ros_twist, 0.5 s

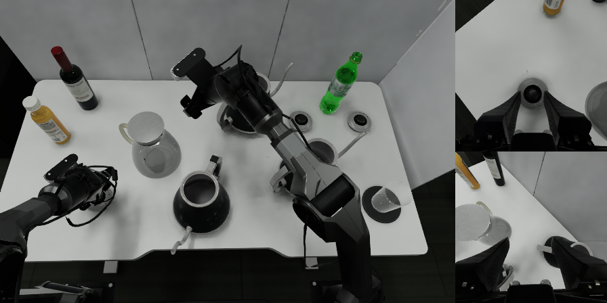R 453 46 248, 48 37 -80, 73 -67 13, 79. L 263 332 63, 23 29 -93, 77 -64 -1, 42. Camera -3 2 850, 45 -4 -89, 0 -100 4

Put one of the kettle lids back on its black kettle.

right_twist: {linear: {x: 0.068, y: -0.248, z: -0.070}, angular: {x: -0.47, y: 0.05, z: 0.03}}
right_gripper: {position: 0.062}
left_twist: {linear: {x: -0.002, y: 0.001, z: -0.052}, angular: {x: 0.00, y: 0.00, z: 0.00}}
left_gripper: {position: 0.044}
